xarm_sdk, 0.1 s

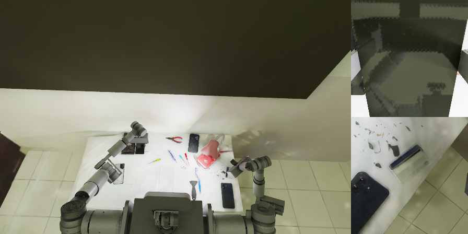R 379 -414 197, 32 3 -95, 62 -77 18, 80. L 591 258 50, 0 1 -100, 4 -100 -1, 69. Camera -80 -19 1435, 57 0 -82, 3 -100 2
right.set_servo_cartesian([379.3, -414.1, 196.6, 169.0, -15.0, 41.7])
right.set_gripper_position(850)
left.set_servo_cartesian([590.9, 258.1, 50.0, -179.5, -0.1, 2.3])
left.set_gripper_position(734)

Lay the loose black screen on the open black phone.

right.set_servo_cartesian([379.4, -414.2, 196.6, 169.0, -14.9, 41.7])
left.set_servo_cartesian([605.1, 296.5, 62.3, -179.9, -0.9, 2.6])
left.set_gripper_position(298)
